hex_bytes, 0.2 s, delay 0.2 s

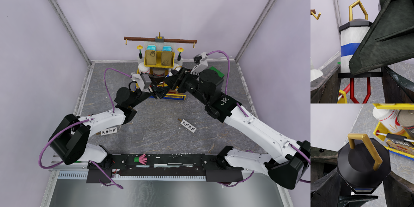R 49 517 409, -60 15 79, 68 62 39, 47. L 41 526 406, 85 -36 39, 44 7 -89, 47. Camera 857, -3 87 49, 100 3 0

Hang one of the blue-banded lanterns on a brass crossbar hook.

8037EE80180780381CF5E8008008008008008002B3
